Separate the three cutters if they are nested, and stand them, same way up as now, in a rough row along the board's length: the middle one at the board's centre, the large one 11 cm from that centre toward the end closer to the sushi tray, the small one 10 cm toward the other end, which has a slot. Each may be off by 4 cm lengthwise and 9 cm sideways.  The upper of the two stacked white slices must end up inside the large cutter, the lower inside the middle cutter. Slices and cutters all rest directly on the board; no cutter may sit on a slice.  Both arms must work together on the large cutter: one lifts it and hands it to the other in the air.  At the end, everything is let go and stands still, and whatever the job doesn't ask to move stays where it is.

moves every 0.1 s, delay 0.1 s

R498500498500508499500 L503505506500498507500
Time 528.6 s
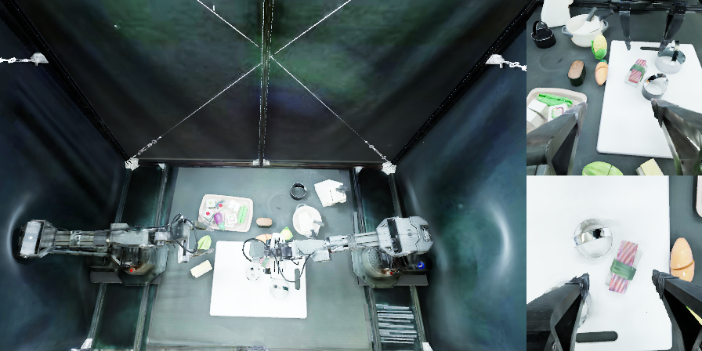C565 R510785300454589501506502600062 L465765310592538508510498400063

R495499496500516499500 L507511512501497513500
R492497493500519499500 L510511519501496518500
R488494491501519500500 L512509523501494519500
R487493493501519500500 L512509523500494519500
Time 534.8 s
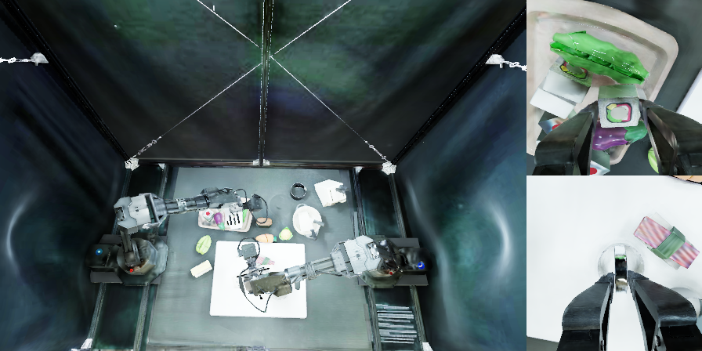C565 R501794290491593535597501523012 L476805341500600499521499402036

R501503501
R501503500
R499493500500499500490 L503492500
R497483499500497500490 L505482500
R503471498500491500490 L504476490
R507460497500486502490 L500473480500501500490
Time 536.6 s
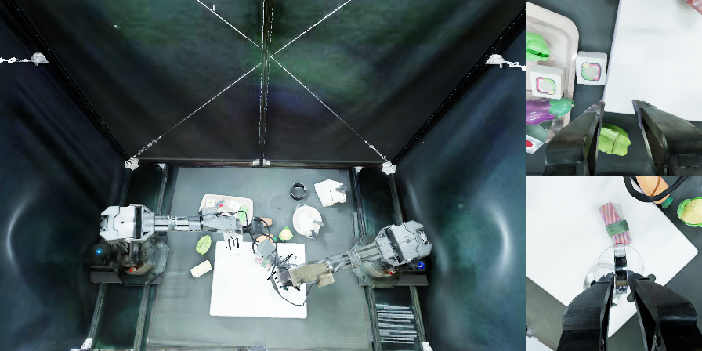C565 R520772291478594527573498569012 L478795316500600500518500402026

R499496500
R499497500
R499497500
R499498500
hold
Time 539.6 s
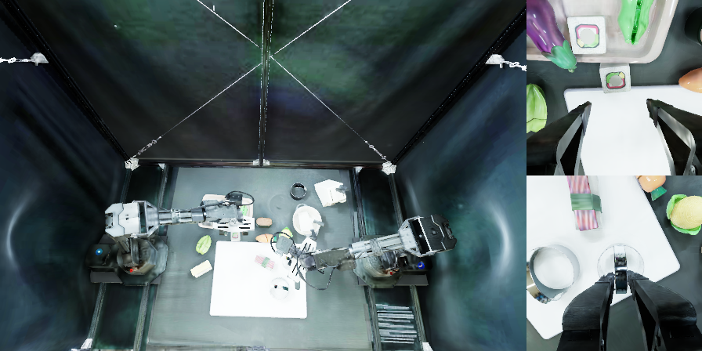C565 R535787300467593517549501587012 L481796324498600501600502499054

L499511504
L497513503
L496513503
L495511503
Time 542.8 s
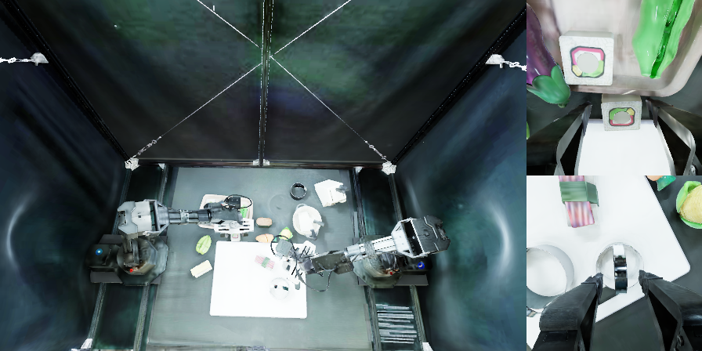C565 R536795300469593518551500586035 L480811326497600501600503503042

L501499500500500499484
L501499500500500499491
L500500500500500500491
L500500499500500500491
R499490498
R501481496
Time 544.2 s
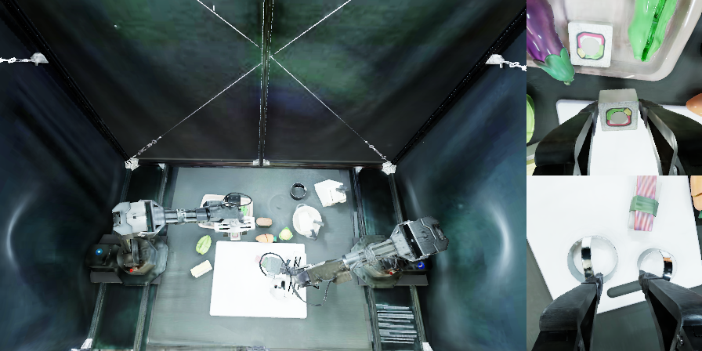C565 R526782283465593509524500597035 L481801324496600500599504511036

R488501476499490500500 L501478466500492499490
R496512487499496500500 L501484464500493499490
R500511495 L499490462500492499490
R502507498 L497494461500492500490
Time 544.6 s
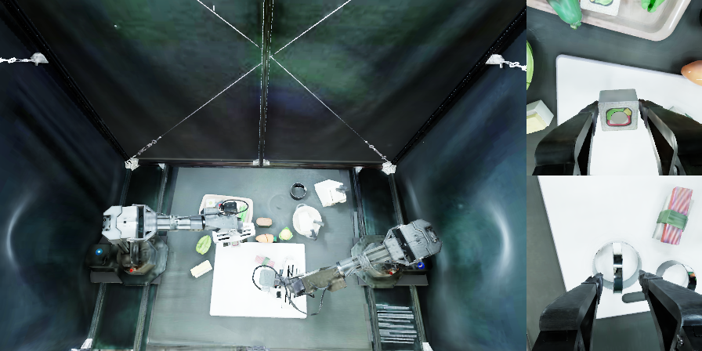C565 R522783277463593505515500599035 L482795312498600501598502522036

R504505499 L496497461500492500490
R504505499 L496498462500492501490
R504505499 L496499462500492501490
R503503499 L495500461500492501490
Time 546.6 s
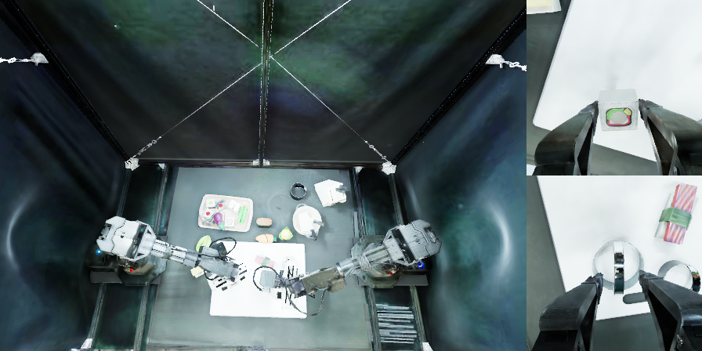C565 R523785277464593505515500599035 L481800280499600501588500547036

L495506501
L495506501
L496505501
L498503500
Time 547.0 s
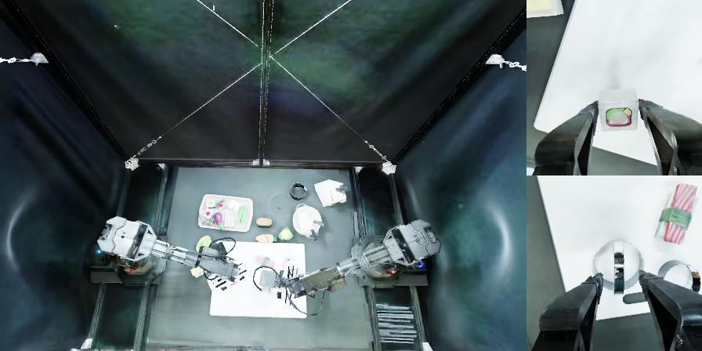C565 R523785277464593505515500599035 L480801281498600502588501547036

hold
hold
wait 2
R496511503500502499500 L499507503
R492523506501503498500 L499514505500499501490
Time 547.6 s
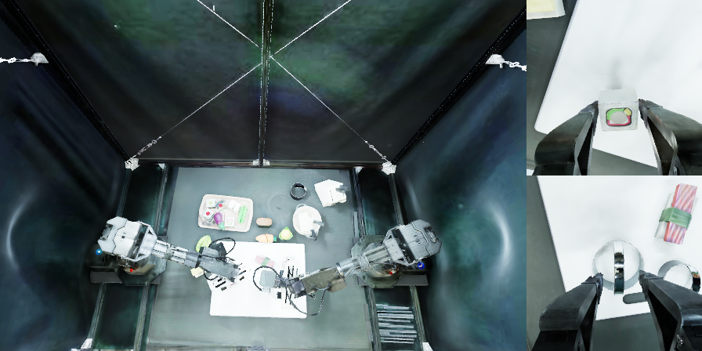C565 R522785277464593505516501599035 L479803281497600502588502547036

R490530505501503498500 L500517505
R490529506 L500517504
R492523504 L501513503
R494518504 L501510504
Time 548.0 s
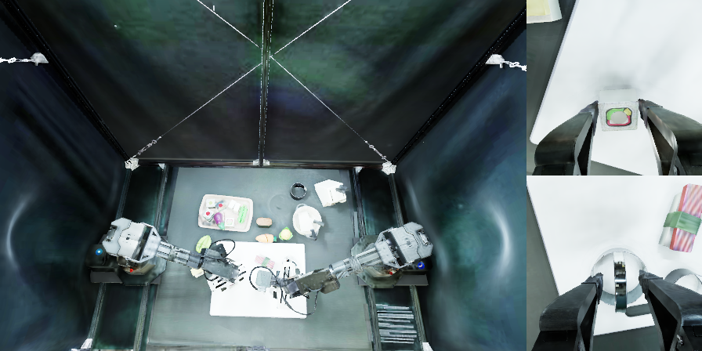C565 R519793278465593506518500598035 L479808281496600502588503547036

R497508501 L502504503
R498501499500499500500 L502501501500500499490
R499500499500499500465 L502501501500500499517
R499500499500500500465 L502501501500500499517
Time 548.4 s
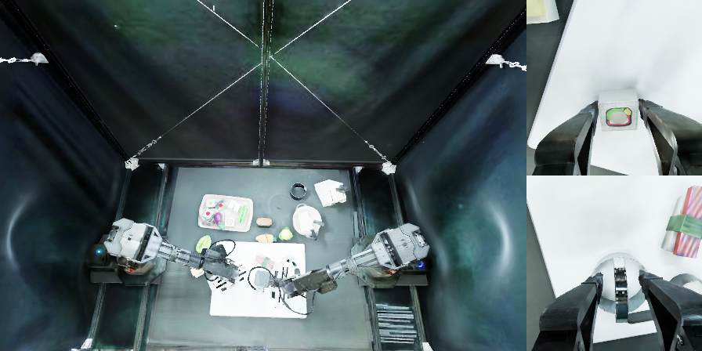C565 R519794278465593506518500598022 L479809281497600502588502547040

R499500499500499501478 L502501502500499500512
R499500500500499501489
R498500500500499501489
R499500500500500500489 L501499502
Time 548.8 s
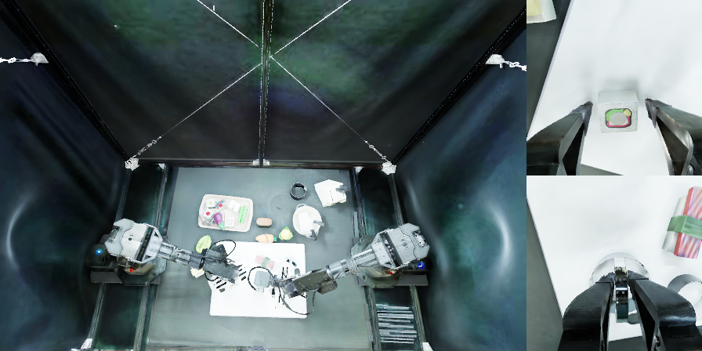C565 R518794278464593506518501598011 L479809281497600502588502547051

L502499501
L503490500
L506481500
R497492499501498500490 L507474499494505497488
R495483498500497500490 L507469499489511493488
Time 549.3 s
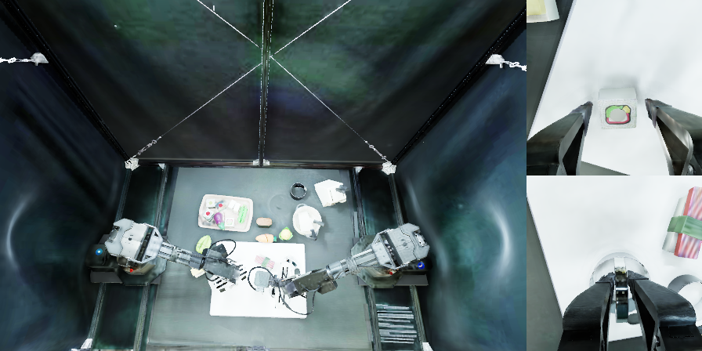C565 R519794278465593506517500598011 L479807280495600502589504546049

R493474496500490501490 L508468502486513491493
R492469494499484501490 L507470504485513492500
R489470491499481502490 L507473506485513494500
R487472489498481502490 L507475506484513495500
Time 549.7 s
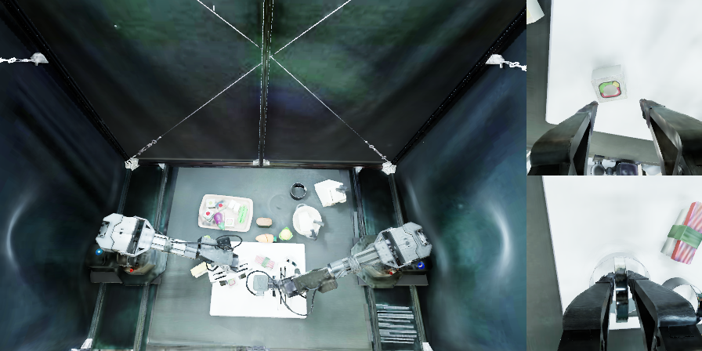C565 R517787276466594501498498600011 L482798281502599483596503527040

R484477485498481502490 L511473507484513495500
R481480482498481501490 L514472508483513495500
R478487481498480501490 L514473507483513496500
R477493483499480500490 L513475507483513497500
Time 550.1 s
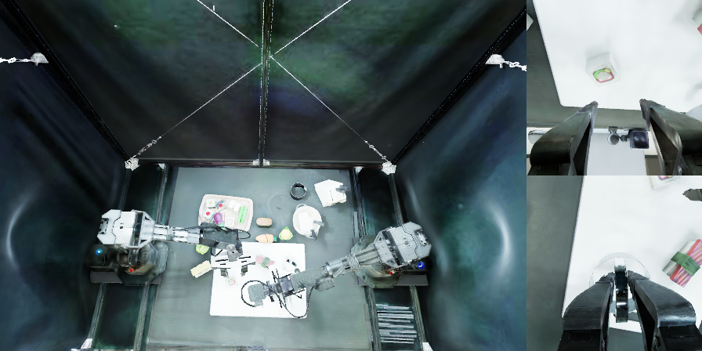C565 R512781271465593492474499597011 L484791283501594466599503511040

R475496485499481500490 L512475506483514498500
R474497488499481500490 L511475506483514499500
R472497492498481500490 L511474506484514500500
R471498497498480500490 L510473505484514501500
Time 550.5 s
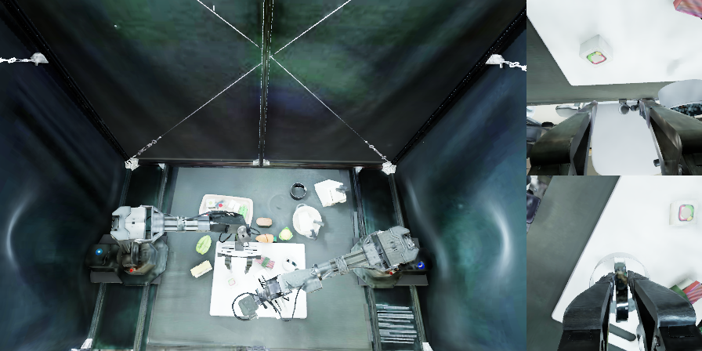C565 R503780265470594482446499584011 L487782285493584447599502490040

R471497503498481500490 L510473505483515501500
R471496507498481500490 L509473506483515501500
R473495511498481500490 L510473506484515502500
R475495513498481500490 L510473507484515503500
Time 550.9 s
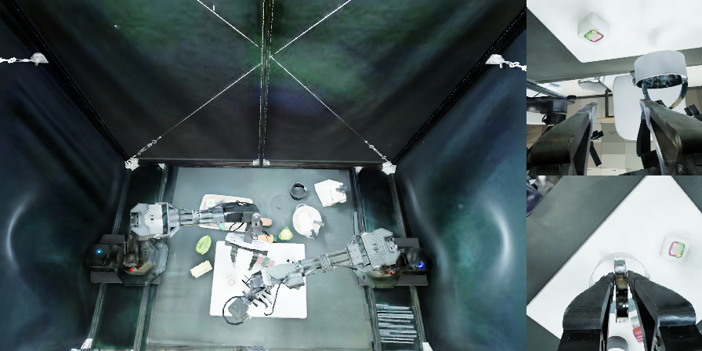C565 R494780266477594475425500567011 L490775287479572434596502472040

R484495509498488500490 L507480504489510502500
R486494509498490501490 L503494502494504499500
R487494508498488501490 L501503501498501498500
R488495510498488500490 L501506501
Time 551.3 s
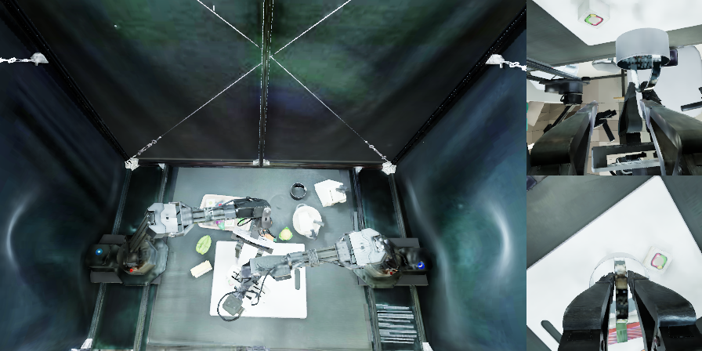C565 R489780269481594471416500554011 L491772288471565430593502463040

R491494508498493500490 L500505501
R493495507498495500490
R493495504498494501490 L500498500
R493495505498493501490 L500497501
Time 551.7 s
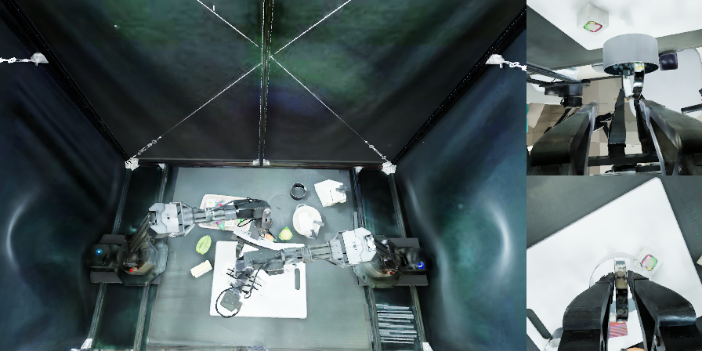C565 R487780272485594469411501545011 L492775288471565430593502463040

R492495507499494501490 L500497501
R493495506499494501490 L500497501
R493495506498494501490 L500497500
R495496504498496501490 L500497499
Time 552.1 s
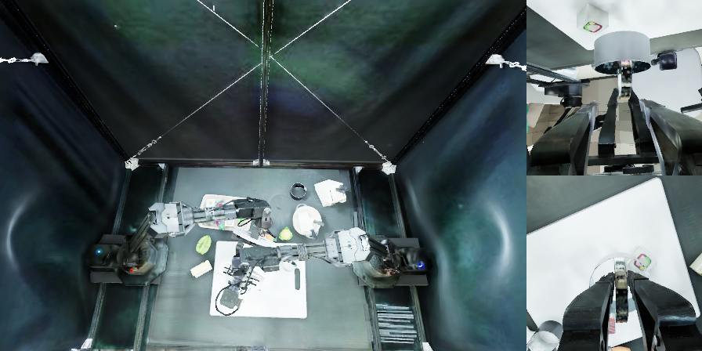C565 R485780274488594468407501537011 L492775288471565430593501463040

R496495502 L499497499
R497495499 L500497500
R497494499 L500498500
R497495499
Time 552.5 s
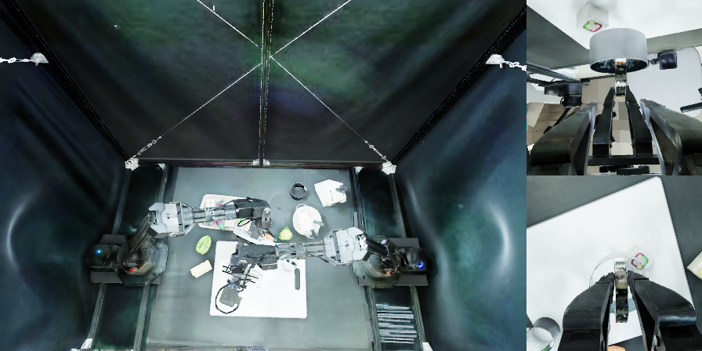C565 R485780275489594468406501534011 L492775288471565429593501463040

R498495499 L500498500
R498496499
R499497499 L500498500
hold
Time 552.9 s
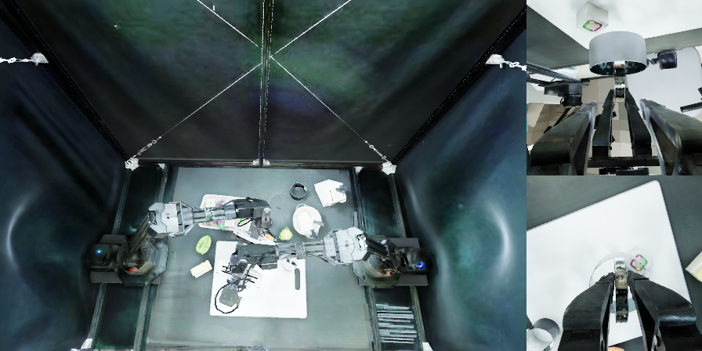C565 R484779275488593466406500534011 L492774288472565429593501463040

hold
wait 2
L497504490500500500492
L495507483500500500492
L495507481500500499495
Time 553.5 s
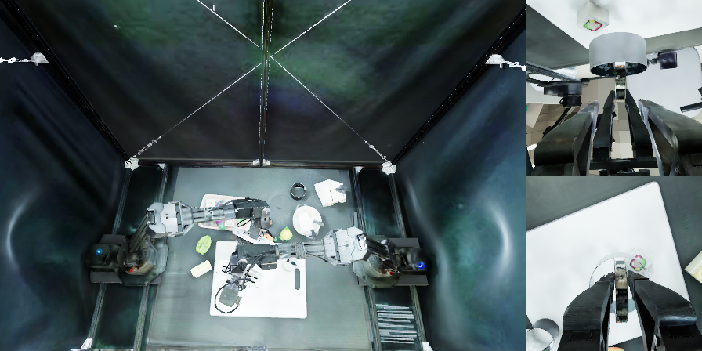C565 R484779275488593466406500534011 L491775287472565429593501464035

L495507480
L496508483
L496509486
L497507488
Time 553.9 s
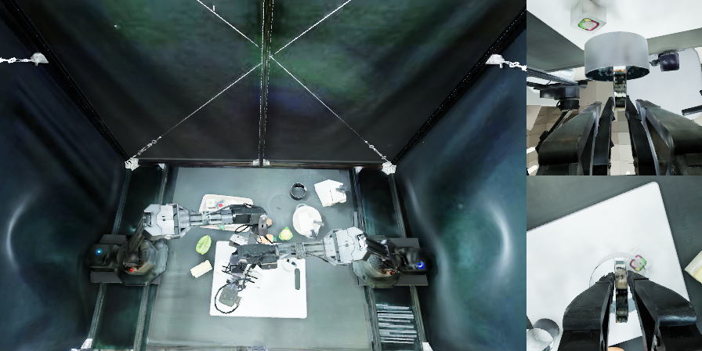C565 R484779275488593466406500534011 L489778282473565429594500465032

L497506490
L497506490
L497505490
L499503494501500500500
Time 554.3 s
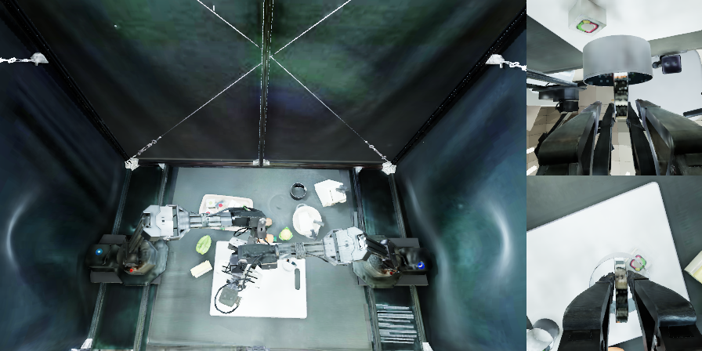C565 R484779275488593466406500534011 L489779280473565429594500465032

L501501498
hold
hold
hold
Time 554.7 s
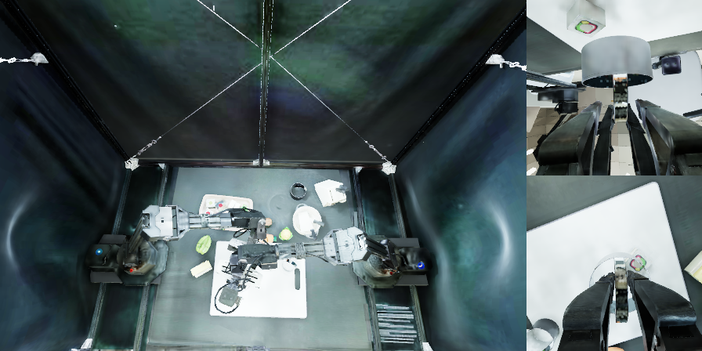C565 R484779275488593466406500534011 L489780280474566429594500465032

hold
L501500499500500500468
L501500499500500500468
L500500499500500500482
L500501499500500500494
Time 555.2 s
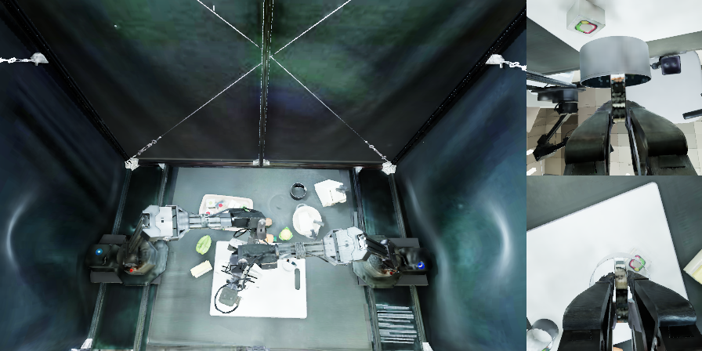C565 R484779275488593466406500534011 L489780280474566429594500465007

L500501499500500500494
L500501499500500500494
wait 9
R500500500500500500525
R500501500500501500525
R500500501500500500520
hold
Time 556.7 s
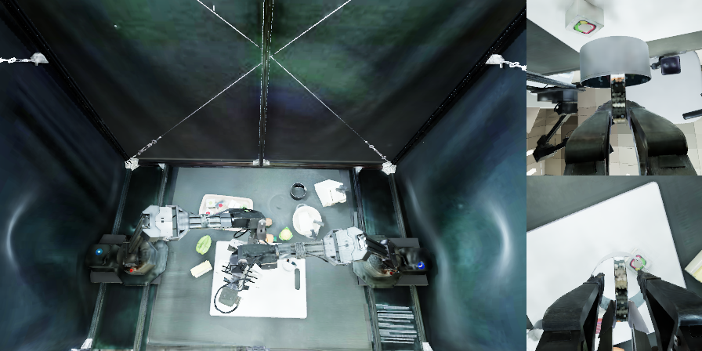C565 R484779275488593466406501535033 L489780280474566430594499465007

hold
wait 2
R499492503
R498483505
R503475505503500499500 L497498500499501501494
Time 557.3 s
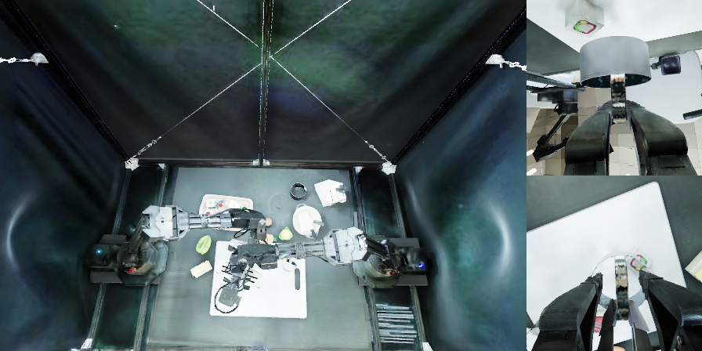C565 R484777275489593466406501534035 L489780280474566430594499465007

R509473504506501498500 L495497501
R518479493511501497526 L494505501
R524482482513500497526 L494514501
R518484480509498500515 L496511501
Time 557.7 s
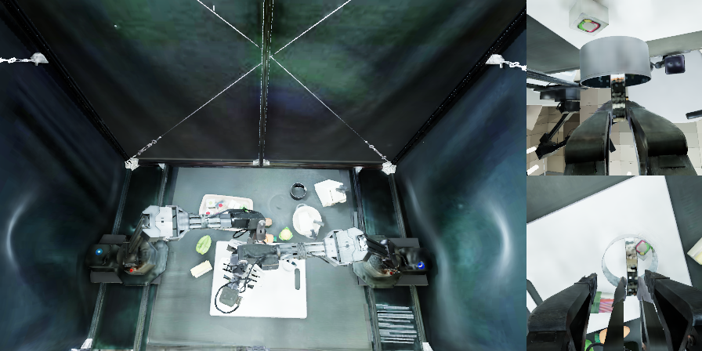C565 R488773276493596475407503536053 L487781279472565429593500464007

R519486481509498499500 L498507501
R518488488509501498500 L499503502
R518487489509501497500 L499502502
R513489490506500499500 L499502502
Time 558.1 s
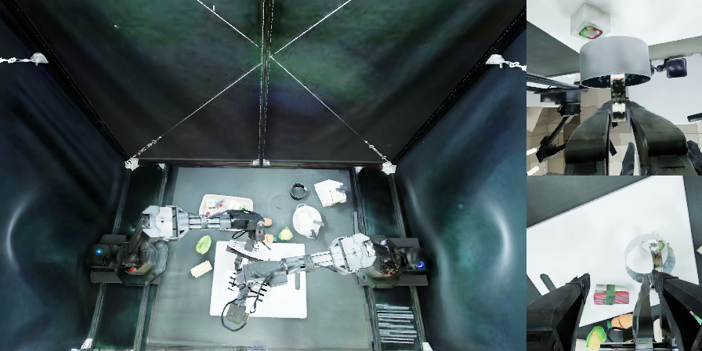C565 R494770270496599485406502535061 L487782279473565429593500464007

R510489491505500500500 L499502502
R508488494505500501500 L500501502
R509489495505500500500
R508489493504500500500
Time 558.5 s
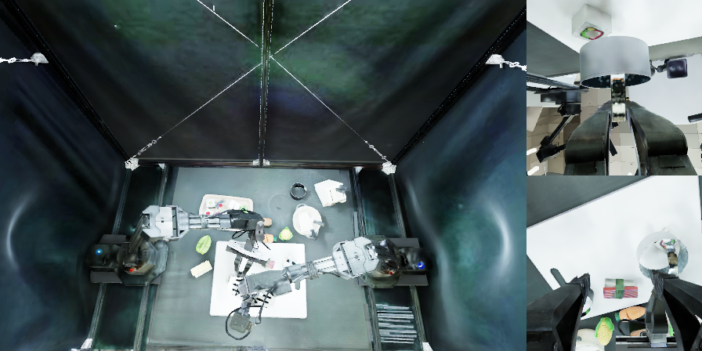C565 R498769267499600492406502535061 L487783280473565429593500464007

R508489493503500500500
R506488493503500501500
R505487494503500502500
R504488494503500502500
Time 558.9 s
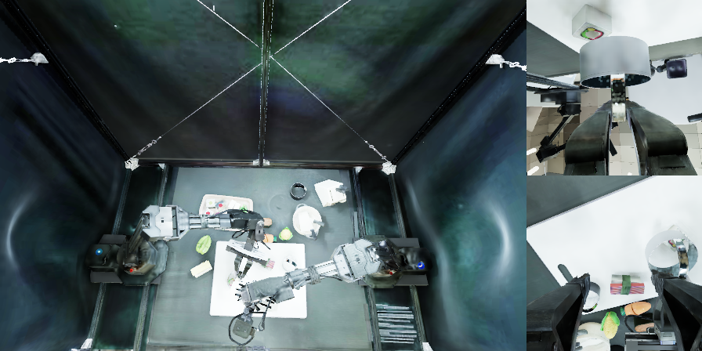C565 R501769265502600497406503535061 L487783280473565429593500464007

R502489496
R501489498
R499489499500500503500
R499490499
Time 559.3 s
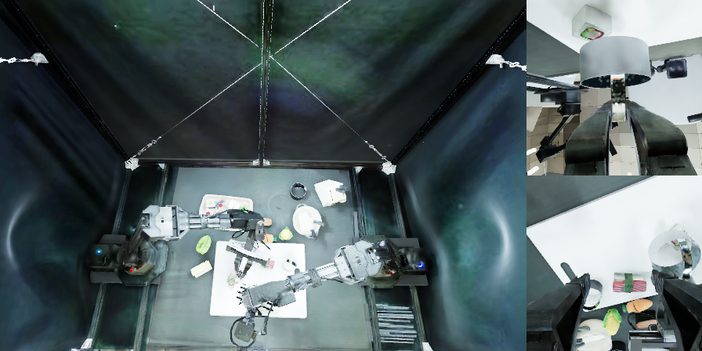C565 R502769264503600499406503535061 L487783280473565429593500464007

R499490499
R499490499
R500492499
R500494499
R500498499
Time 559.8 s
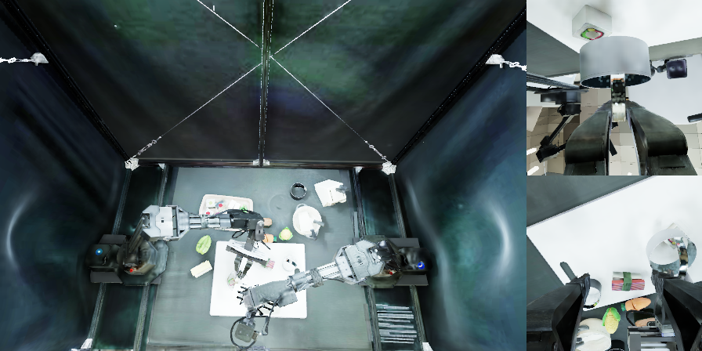C565 R502766264500600498406501535061 L487783280473565429593500464007

hold
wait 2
L491501501
L481503502
L479512502
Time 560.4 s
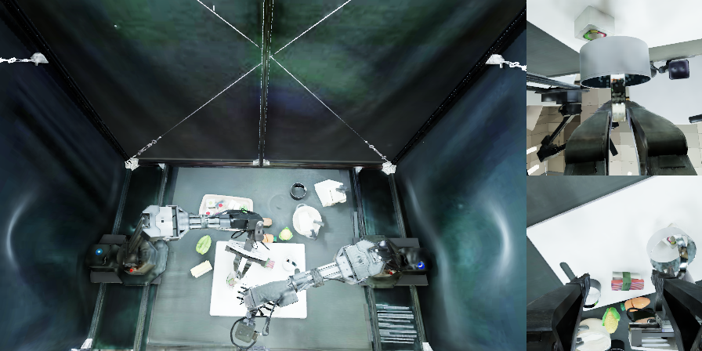C565 R502766264500600498406501535061 L484785280471564429593501464007

L483518501500500500494
L490522501
L495522500
L497520500
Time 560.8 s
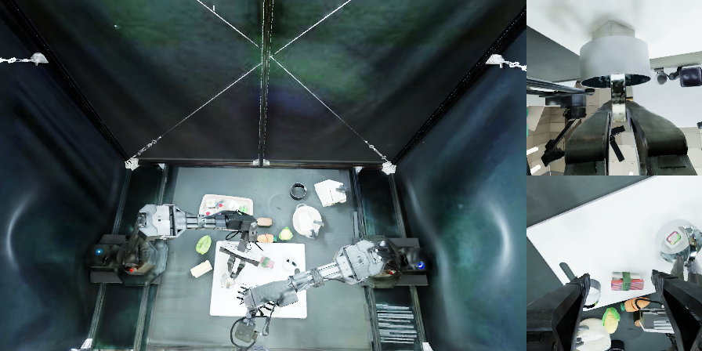C565 R502766264500600498406500535061 L480791280472564429593500463007

L498517500
L499510500
L499504499
L499502500500500500530
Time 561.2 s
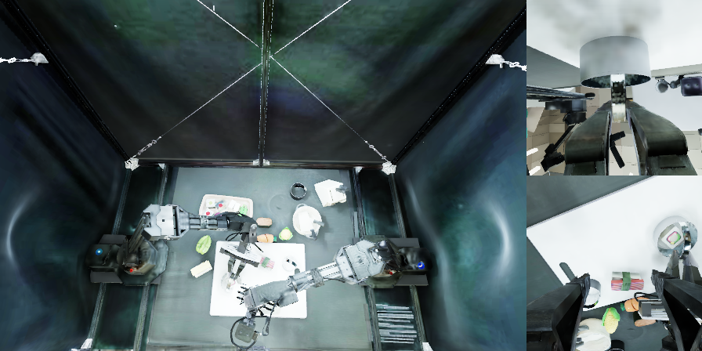C565 R502766264500600498406500535061 L480795280472564429593500464007

L499502500500500500530
L499502500500500500522
hold
hold
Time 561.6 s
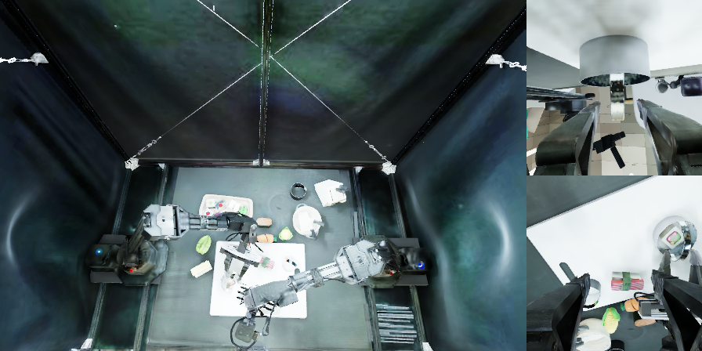C565 R502766264500600498406500535061 L480795280472565429593500464035

hold
hold
L505494506
L510488512
L511487521505506498517
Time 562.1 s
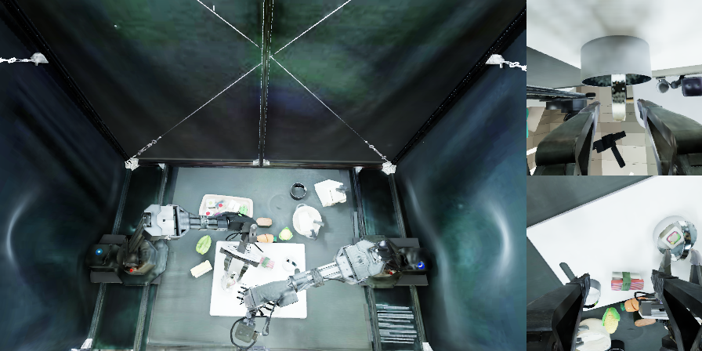C565 R502766264500600498406500535061 L480794281471564429593500463035

L509489527509512496517
L507493529511516494509
L505497530511518493500
L504499530512519492500
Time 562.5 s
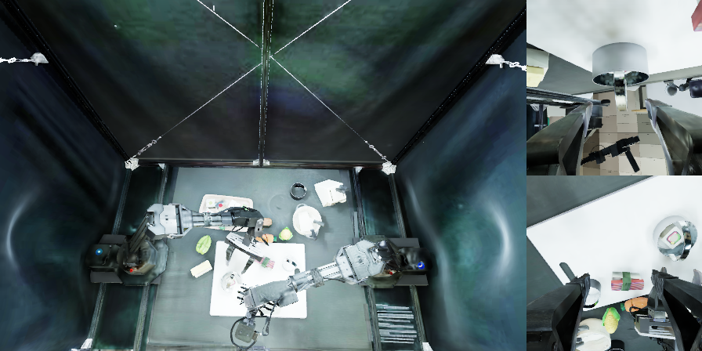C565 R502766264500600498406501535061 L482792290465571439587500450051

L504499530512519492500
L504499530511519491500
L503500529511519491500
L503499528510519490500
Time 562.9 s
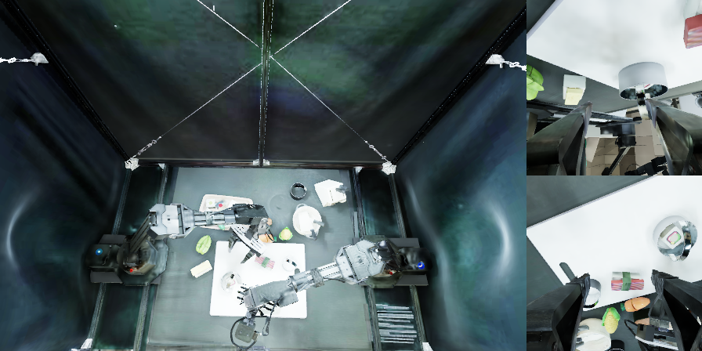C565 R502766264500600498406501535061 L482793301460581457573500432051

L503498528510519489500
L503496528510519487500
L502494529509519486500
L499493528508518486500
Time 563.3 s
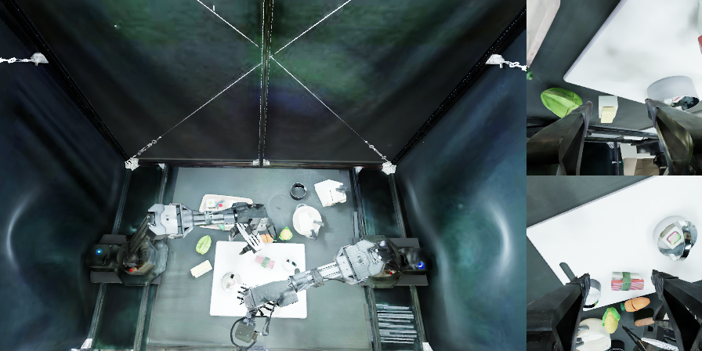C565 R502766264500600498406501535061 L481795311462589474555499417051

L498493529508518486500
L497493530508518486500
L496492532507517486500
L495493532506517485500
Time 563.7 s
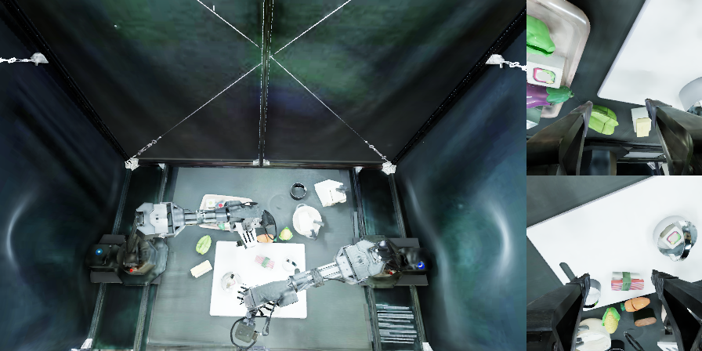C565 R502766264500600498406501535061 L479796321472595489531498405051

L495493532505517485500
L495493531504517485500
L495493529504517485500
L497493520503510489500
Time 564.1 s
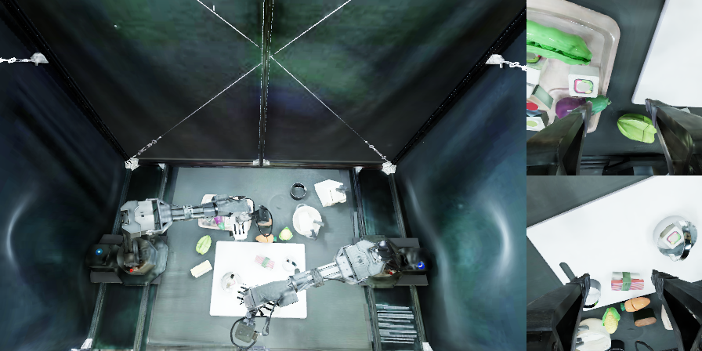C565 R502766264500600498406501535061 L477796330484599495512497401051

L498494517503509490500
L498495516502510491500
L498495517502510491500
L498495514501507492500
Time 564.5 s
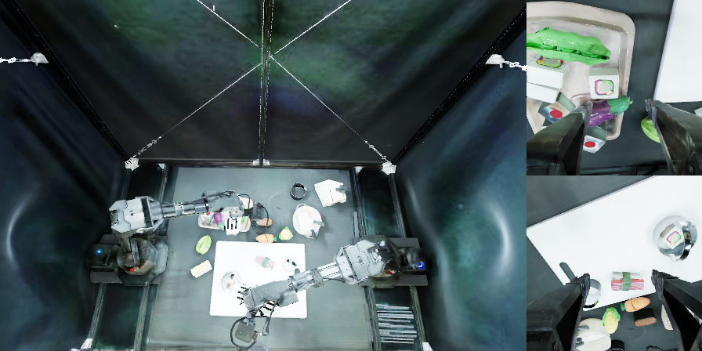C565 R502766264500600498406501535061 L475796336494600498498498400051

L500498508501503495500
L501500503501501496500
L502502501
L502503501
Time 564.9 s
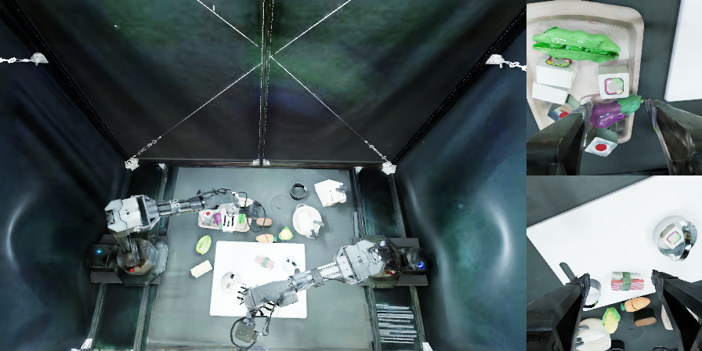C565 R502766264500600498406501535061 L474798338498600498494498400051

L502503501
L501502501
L502500502
L502498502
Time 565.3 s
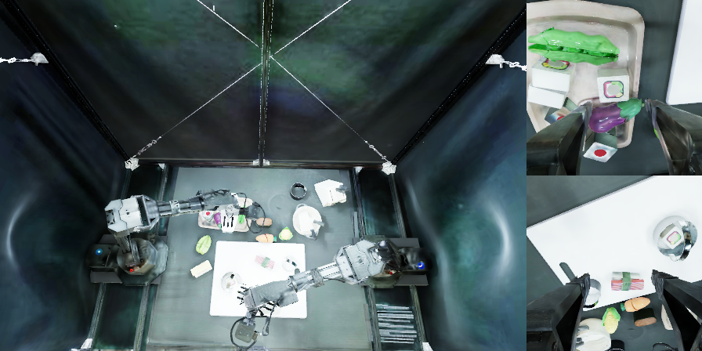C565 R502766264500600498406501535061 L473799338499600498494498400051

L502498502
L502498502
L502498502
L502498501
L501498501
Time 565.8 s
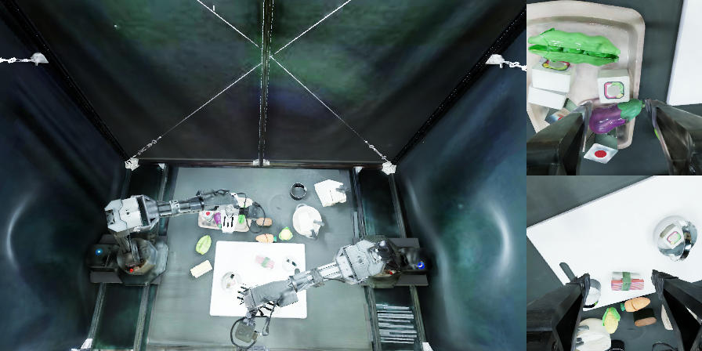C565 R502766264500600498406501535061 L474799338500600498494498400051

L501498501
L501498501
L501498501
L501498501
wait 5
R503490505500504500475 L499510501
R506481509500507500475 L499520503500500501500
R512479519500510500485 L497528502
R514480528500512501500 L495533500
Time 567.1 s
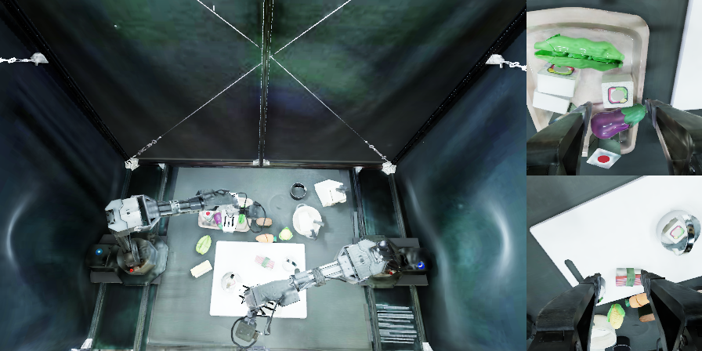C565 R504763265501600499408501539038 L475801339502600499494499400051

R517488536500513500500 L494528498
R519495538500513500500 L495523498
R519500537500513500500 L496516498
R519501536500513500500 L497511498500501502500
